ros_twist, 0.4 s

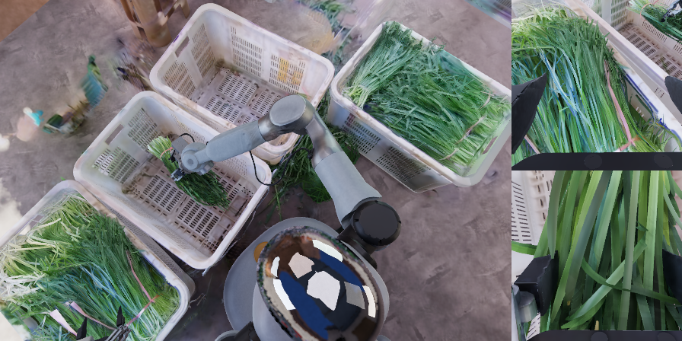R 586 35 279, 32 21 -92, 7 -98 -20, 74. L 299 449 579, 74 -30 -60, -39 -92 -2, 92. Camera 133 33 1486, 20 -18 -96, -66 -75 0

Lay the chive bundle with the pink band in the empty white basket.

right_twist: {linear: {x: 0.026, y: -0.056, z: -0.320}, angular: {x: -0.07, y: -0.32, z: 0.12}}
right_gripper: {position: 0.035}
left_twist: {linear: {x: 0.000, y: 0.000, z: 0.000}, angular: {x: 0.00, y: 0.00, z: 0.00}}
left_gripper: {position: 0.092}
